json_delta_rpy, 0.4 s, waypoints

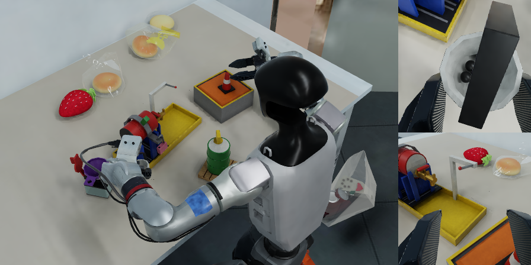R 355 -183 180, 63 76 -16, 77 -64 -2, 50. L 286 216 102, 28 -62 -74, -83 -54 13, 44. Camera -424 649 1089, 52 -47 -72, -67 -74 0

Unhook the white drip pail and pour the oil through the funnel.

{"right": {"position": {"x": 0.0, "y": 0.2, "z": 0.1}}, "left": {"position": {"x": 20.3, "y": 56.8, "z": 16.2}, "rotation": {"roll": 0.1, "pitch": -1.2, "yaw": 5.6}, "grip": 0.41}}
